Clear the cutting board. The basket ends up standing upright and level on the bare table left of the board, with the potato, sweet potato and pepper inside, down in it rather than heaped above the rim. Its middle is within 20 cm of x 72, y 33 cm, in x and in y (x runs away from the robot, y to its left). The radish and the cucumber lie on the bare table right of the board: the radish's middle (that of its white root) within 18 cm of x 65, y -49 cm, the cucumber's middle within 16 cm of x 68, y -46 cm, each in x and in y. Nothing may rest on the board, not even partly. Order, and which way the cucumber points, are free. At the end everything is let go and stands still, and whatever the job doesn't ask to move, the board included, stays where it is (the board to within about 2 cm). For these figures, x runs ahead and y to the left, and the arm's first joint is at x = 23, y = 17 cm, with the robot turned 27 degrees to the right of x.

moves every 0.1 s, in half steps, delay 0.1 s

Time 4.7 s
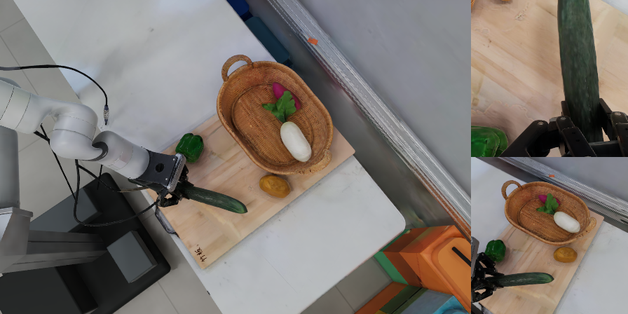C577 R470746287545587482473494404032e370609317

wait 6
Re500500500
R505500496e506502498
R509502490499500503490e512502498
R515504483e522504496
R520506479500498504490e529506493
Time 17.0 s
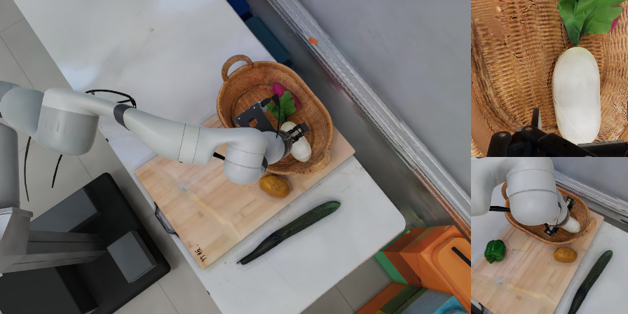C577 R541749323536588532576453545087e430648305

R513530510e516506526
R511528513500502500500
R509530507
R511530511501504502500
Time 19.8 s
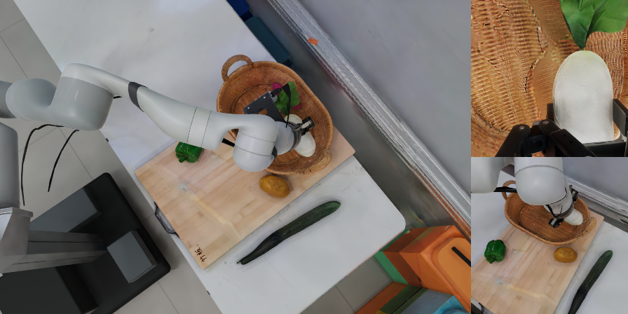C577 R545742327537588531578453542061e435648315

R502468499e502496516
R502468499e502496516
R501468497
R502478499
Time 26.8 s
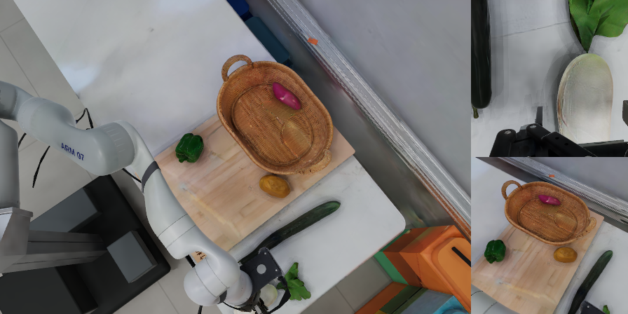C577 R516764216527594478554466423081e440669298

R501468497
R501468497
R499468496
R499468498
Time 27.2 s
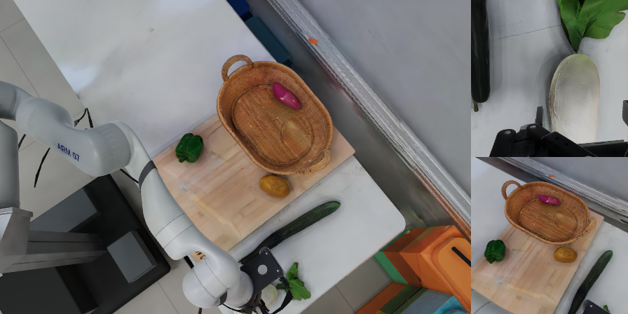C577 R516758217527594478554466423081e439668297

R499468498e501500502
R499478498e503502503
R498492494
hold
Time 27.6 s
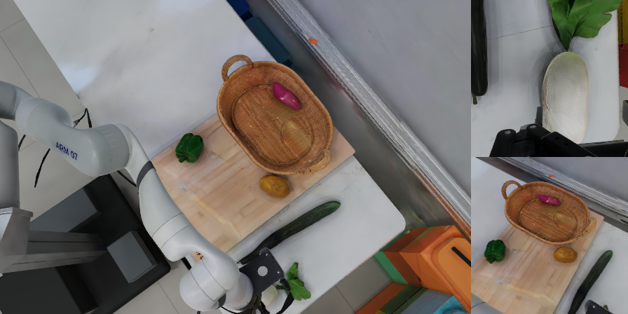C577 R516753216527594477554466423081e439667297

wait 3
R501500502e502498506
R502498510502504499500e502494510
R504498522505508496500e501488515
R507496536509512495500e502482523
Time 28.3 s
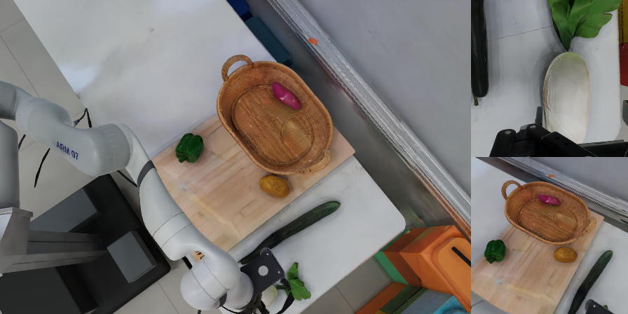C577 R516753217526594478552467421081e439667298

R511492545512516493500e501478525
R513490555514518492500e500474528
R513490566516520492500e499468537
R514488574518522491500e498464544
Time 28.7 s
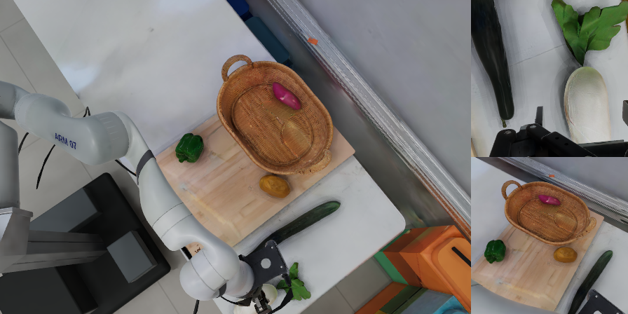C577 R517752226528594482540472413081e439663303

R515484582520524490500e496462546
R510484588522526489500e494460552
R508484593524530491500e491458555
R504482599525532492500e489456556
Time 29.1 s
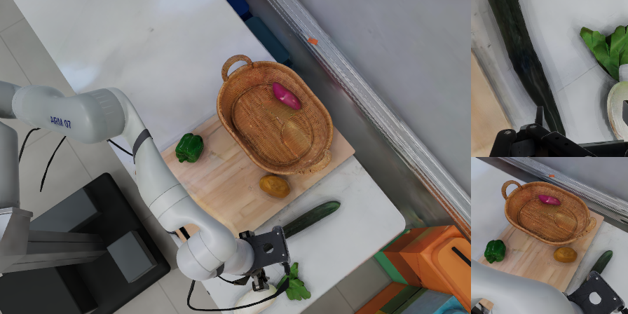C577 R519750244532594492517486403081e438655313

R502482604525530492500e486454559
R499482608525532492500e483454562
R494482607526534494500e479454562
R490482607526534496500e476456561
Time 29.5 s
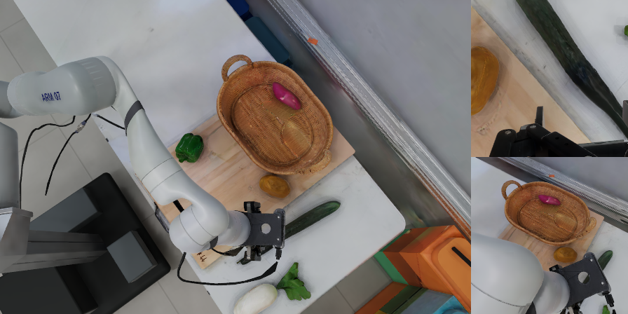C577 R519748265535594501492504400081e435647324

R486482608526532496500e476458561
R481482606527532498500e473460562
R478484603525534499500e472462560
R475486597524532501500e469464559
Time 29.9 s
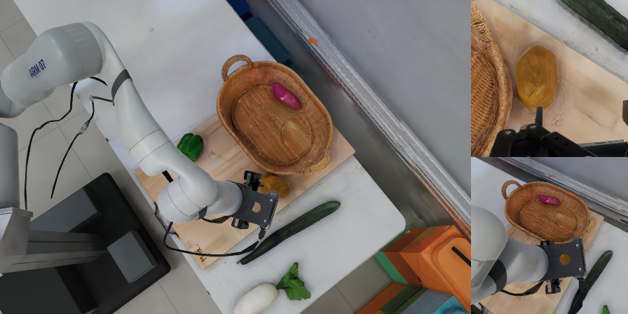C577 R515745286538592510468523408081e431639336

R473488596522530502500e468466557
R470488589522530502500e468468555
R468490583520528503500e467472553
R469492574519526504500e467474549
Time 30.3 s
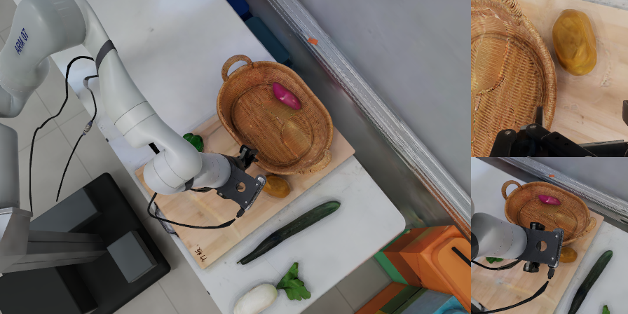C577 R509744303538591516448535422081e425633346

R471494569516524502500e469478546
R472494560516522502500e471480541
R473496553514520503500e473484536
R476498544510516503500e477486530
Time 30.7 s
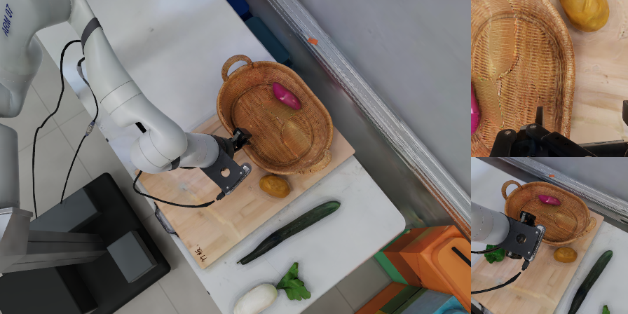C577 R504743314539590519437541435081e420630353

R481498535507512502500e480490527
R488496524507510502500e486492518
R492498514504506500500e491496510
R498498507e496498506
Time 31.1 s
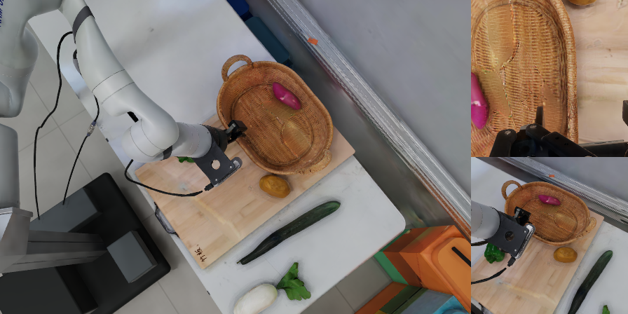C577 R501743320539590521431544443081e417628357

R500498504
hold
hold
hold
R506510504500500500460
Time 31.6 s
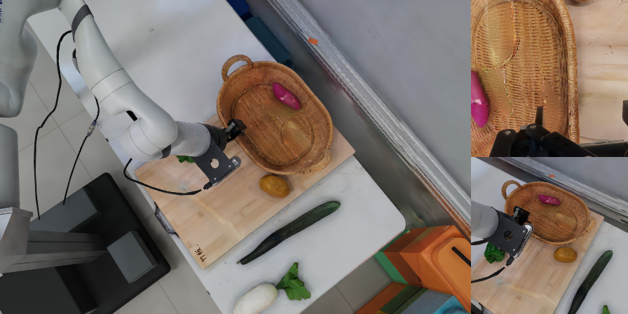C577 R500743321539590521430544443081e417628358

R511520506500500500460
R512528508500500500468
R511530506500500500487
R508524505
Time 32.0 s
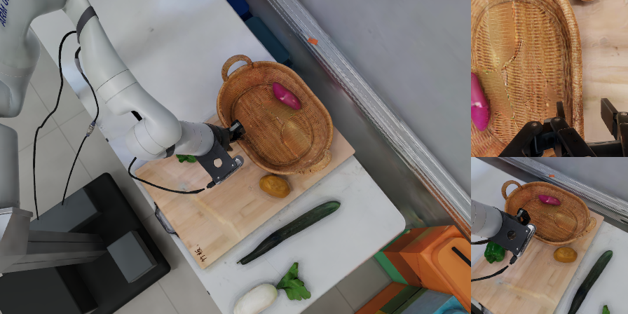C577 R503747322540589521431544443039e419630358

R508524505
R509526507
R509530507
R509528507
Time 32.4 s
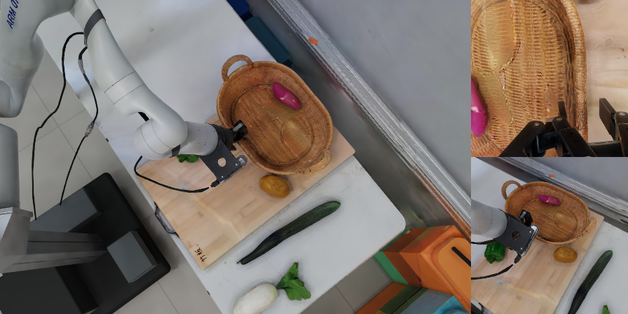C577 R505751323540589521431544443038e421632359

R508524505
R506520504
R505518502
R503510501500500500462
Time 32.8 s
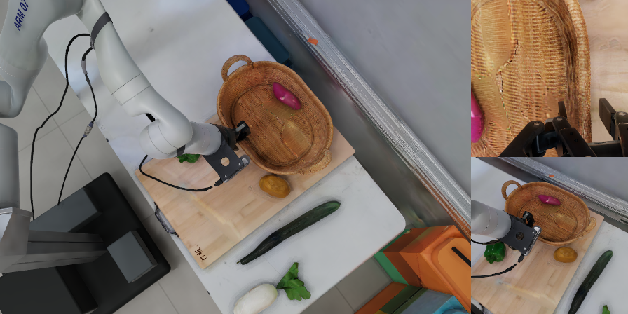C577 R506755324540589521431544443038e423634359

R500506500500500500462
R500502500500500500475
R500502500498500501485
R500502500498500501485
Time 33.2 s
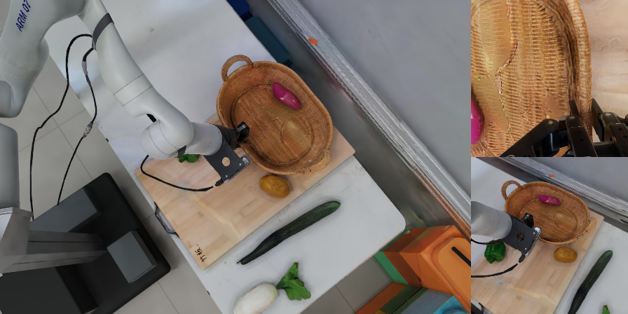C577 R507756324540589521431544443016e424634359

R500502500500500500485
R499490498
R499478498
R500468500
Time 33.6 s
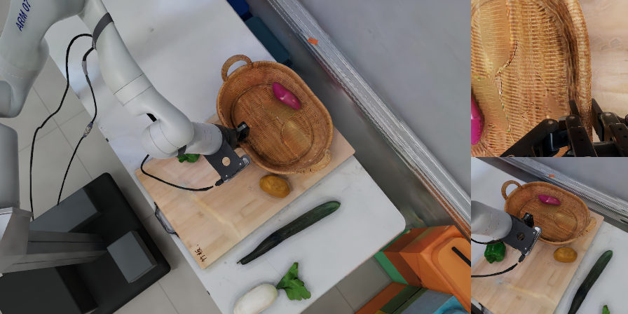C577 R506755324539589521430544443016e424634359

R503464501
R505460502
R504462500
R504474500
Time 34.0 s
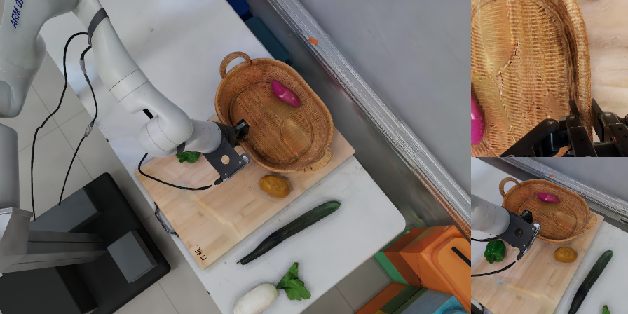C577 R506750324539590521430544443016e422632359

R504486500
R503492501
R502494499
R502496499
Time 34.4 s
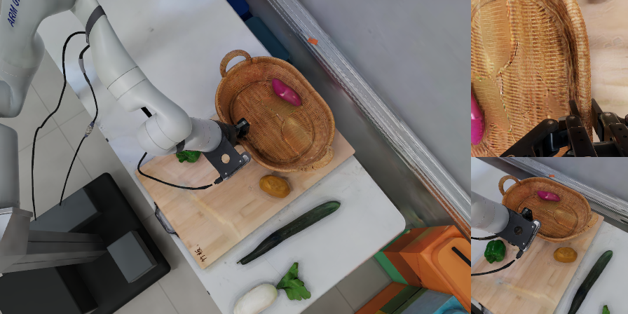C577 R506747324539589521430544443016e421632360

hold
hold
R497496503500496500490e499498496
R485492512501484502490e493490481
R471484520501468502490e486480463
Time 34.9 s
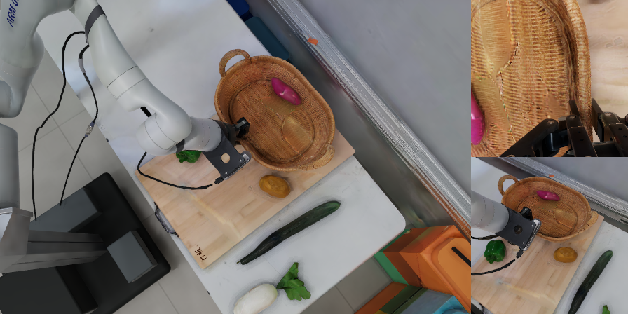C577 R505747325538590522433543440016e420630357

R461474526501458502490e477472447
R454466526503452501490e472468438
R454462526504450499490e470470432
R458462518503456497490e469472437
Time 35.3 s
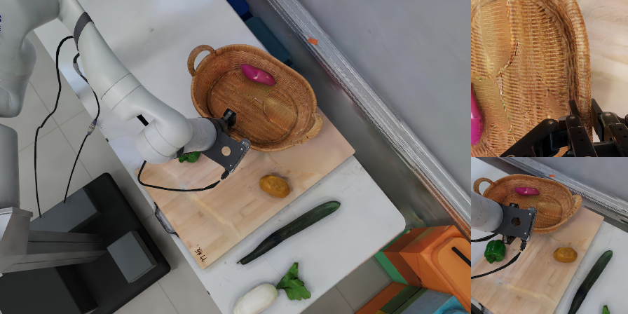C577 R496743329528590532453542422016e416626349

R466466513503464497490e472478451
R479476508503478497490e483488468
R493490503501492497490e492494486
hold
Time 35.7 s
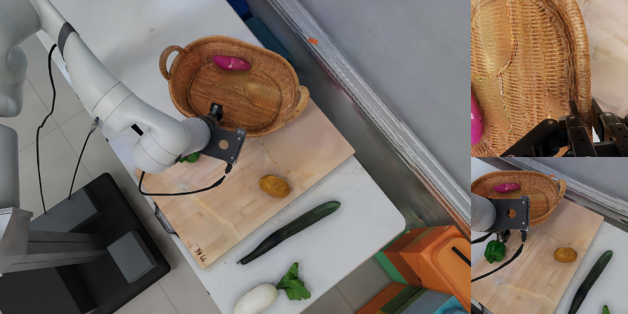C577 R491737331522590538472544415016e412623341

hold
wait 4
R491506505501496502490e500500496
R470520516499484503490e495496487
R441534531500470504490e486492475
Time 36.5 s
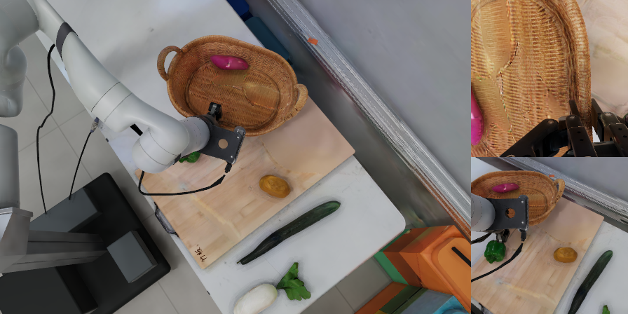C577 R488739332520590539476543413016e411622339

R417542545501458504490e479488463
R401542553503448503490e475486456
R393538556503442503490e471486453
R398530557504440499490e472488455
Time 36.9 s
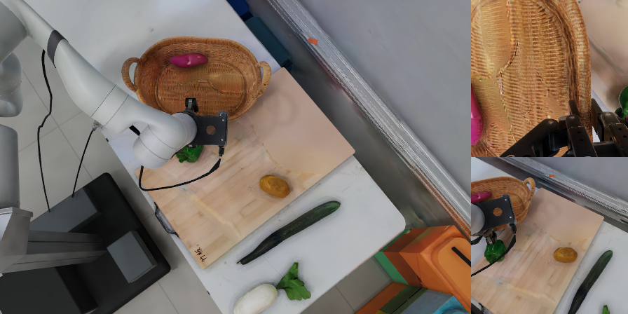C577 R468748341502591542507542410016e407620332

R410522550505446496490e473490459
R427514539506456498490e479492467
R456506524504472499490e488496479
R483502511502490499490e494498490
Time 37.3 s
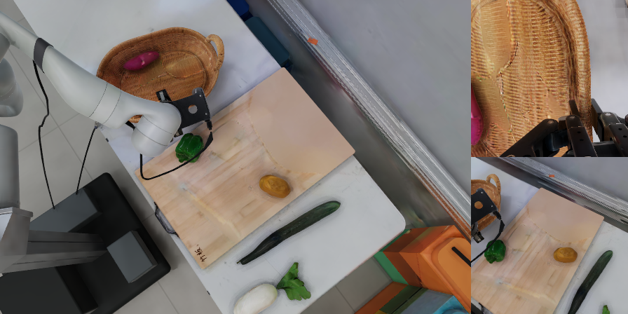C577 R454752348491590543535543417016e403618326

R497500503
hold
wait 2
R498512501
R498524501
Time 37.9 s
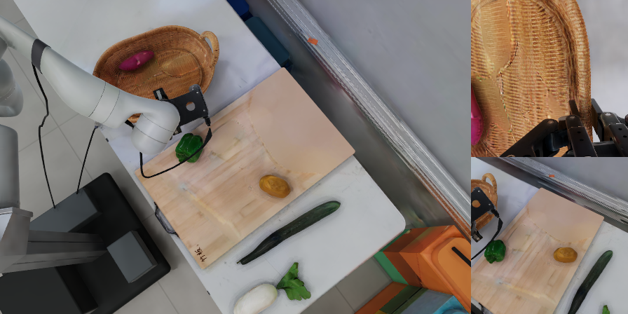C577 R453752349490590543537544418016e403618325

R498532501
R498532501
R501530502
R501518502
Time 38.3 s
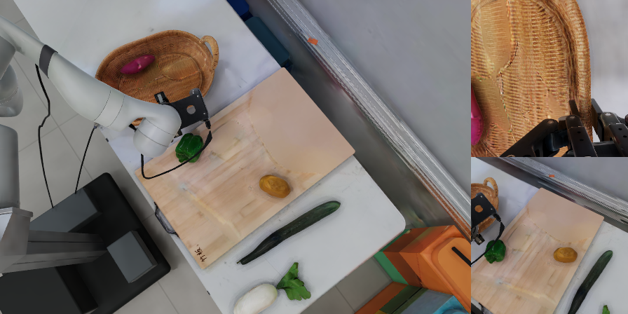C577 R453758348490590543537543418016e405620324

R499514503
R500514504
R501510502500500500521
R502506499500500500521
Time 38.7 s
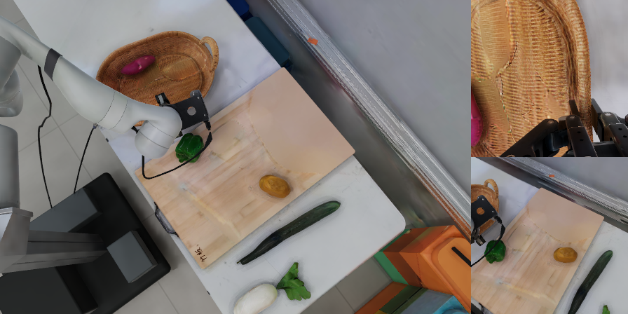C577 R453760349490590543537544418018e407621323

R502502499500500500518
hold
hold
hold
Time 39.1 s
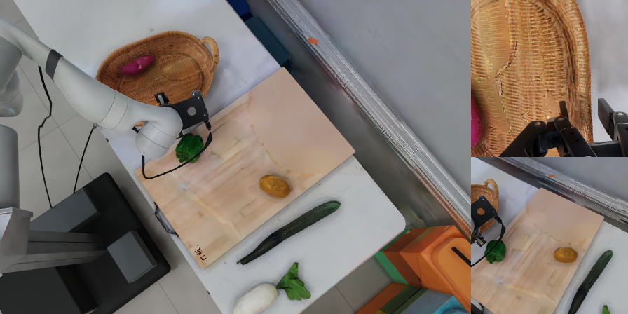C577 R453761349490589543537544418036e407621323

hold
R502490495
R502480489
R503474486
R502472484
R504472483
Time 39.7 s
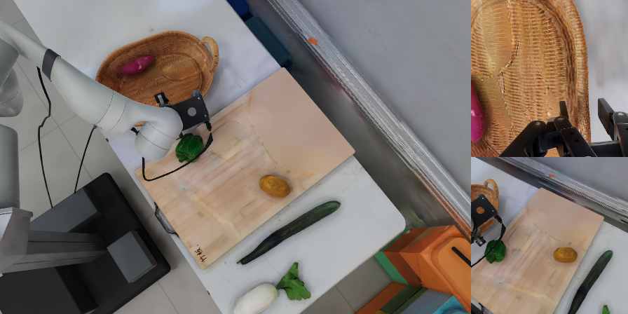C577 R454756347490589544537544418036e405620323

R504472483
R503472486
R503472486
R502482489
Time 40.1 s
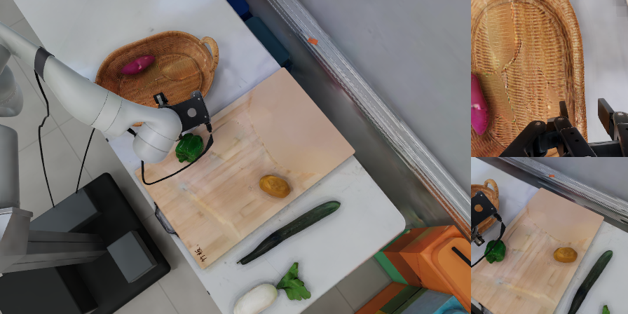C577 R454751345490589544537544418036e404619322

R502480493499500498540
R499474496500500500540
R501468497500500500540
R501470497500500500522
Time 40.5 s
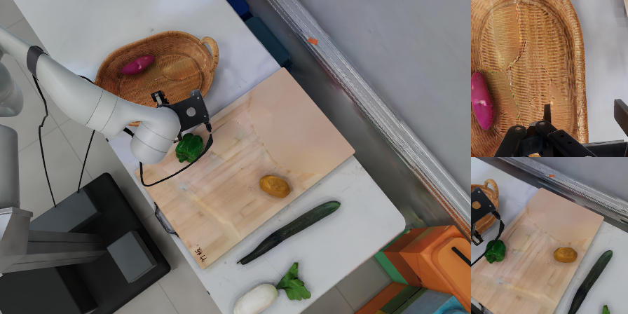C577 R454746344490589544537545418078e401618322

R499470498497500499510
R499470496
R501468497
R501476497
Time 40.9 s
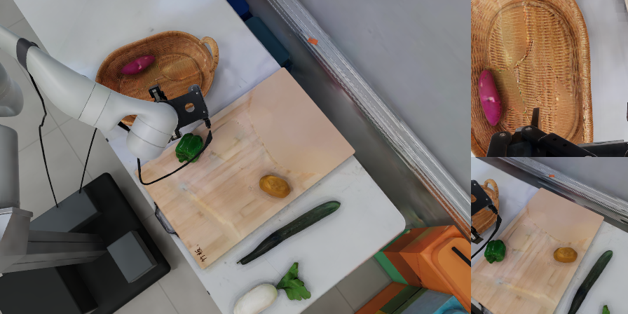C577 R454740344490589544537544418087e399616324

R501488497
R499496496
R499500496
hold
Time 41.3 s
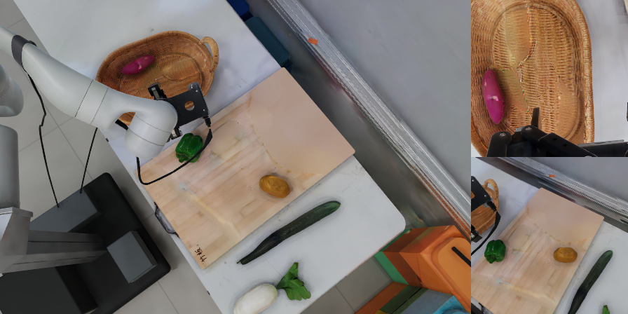C577 R455738344490590543537544418087e398616324

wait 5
R500504494499498498500e500500494
R505512479495488491500e494500483
R515524460491476482500e487498471
R523530448488468475500e479498463
R530532439484462470500e473498457
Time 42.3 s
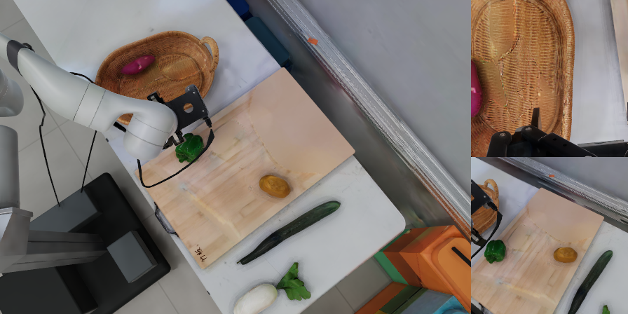C577 R457743335495593535554533422087e395616319

R537526441483458466500e469498454
R544518449483456466500e469500454
R544510459484460470500e473502459
R539504472488468475500e479502467
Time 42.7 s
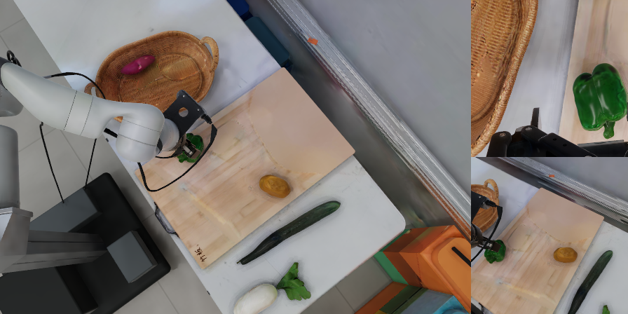C577 R465748323508597522580507440087e391616312

R525502486494480485500e486502480
R509500496498494494500e494502490
hold
hold
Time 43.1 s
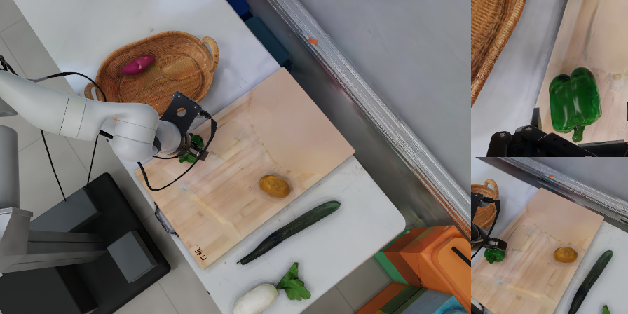C577 R468748321512597520585500447087e388616308

hold
hold
R501512502502498499500
R499524503500496500500
R497532503
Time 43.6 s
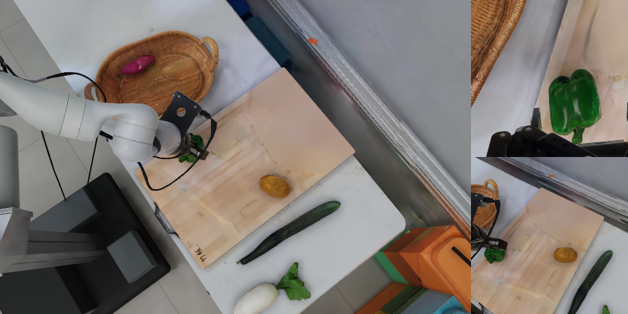C577 R469750321513597521585500448087e389616308

R497532503500496500500
R497532503e521504511
R497532503501496502500e524504517
R496532501
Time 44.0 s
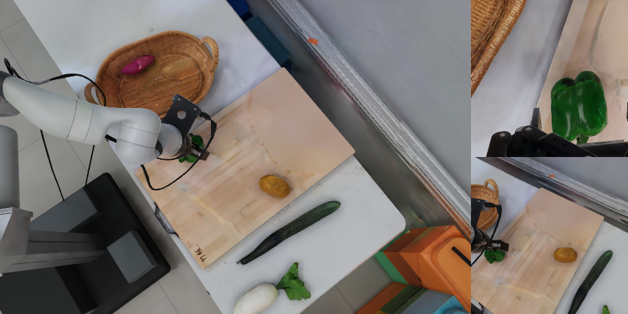C577 R468755322513597521587499450087e391618307

R497532503500498500500
R497522503
R497516503e514502514
R501514502e516502520
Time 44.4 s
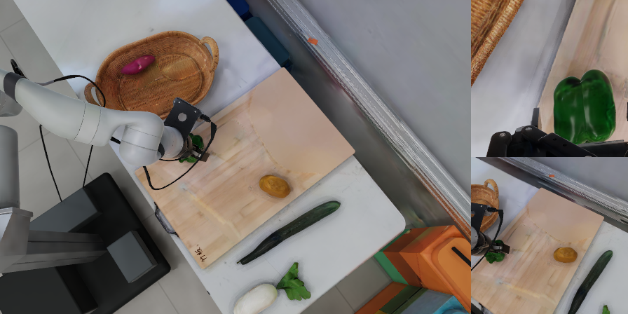C577 R468760323512597522588499452087e395619308

R499512498499500503460
R499506498501500502460
R500500500500500500460
R501500502500500500460
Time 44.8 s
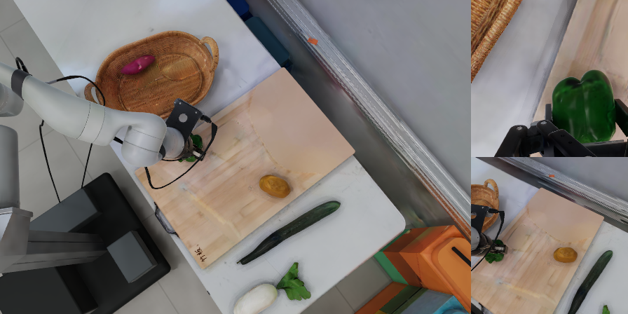C577 R468762323511597521588500452064e396619310

R500500500500502500460
R500500500500502500460
R500488500
R500476500
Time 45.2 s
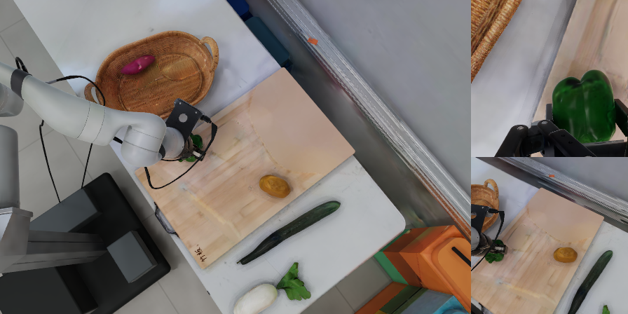C577 R468761323511597521588500452063e396619310

R503468501
R504466500
R502466499
R502466499e489488521
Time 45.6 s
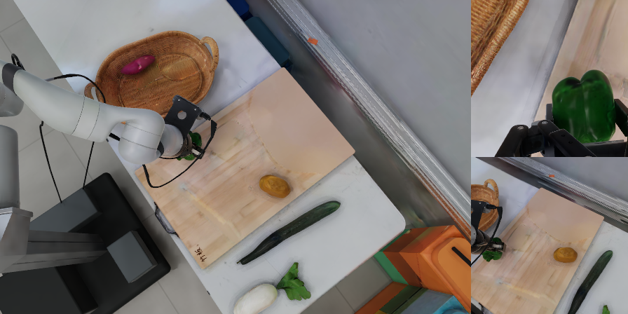C577 R468755323511597521588500452063e394617313

R502466499e490488525
R503468497
R504478499
R503490501
